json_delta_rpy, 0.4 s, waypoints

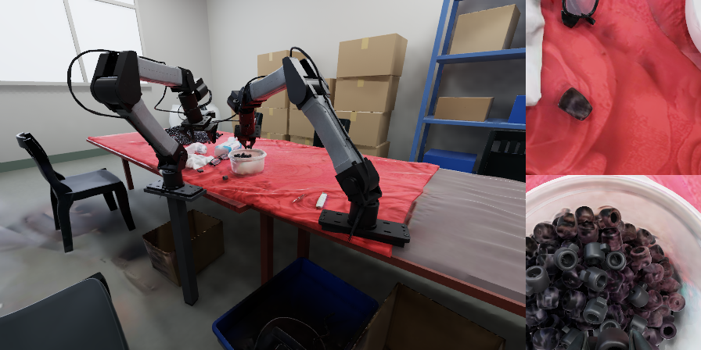R 307 168 118, 51 25 -83, 41 -91 -3, 19. L 200 317 154, 40 3 -92, 8 -100 0, 96. Camera -543 -280 331, 86 38 -34, 41 -91 -1

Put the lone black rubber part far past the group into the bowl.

{"right": {"position": {"x": 9.6, "y": 34.5, "z": -41.1}, "rotation": {"roll": -1.6, "pitch": -1.5, "yaw": 2.9}, "grip": 0.00}, "left": {"position": {"x": -0.7, "y": -0.1, "z": -0.5}, "rotation": {"roll": 0.1, "pitch": -0.1, "yaw": -0.1}}}
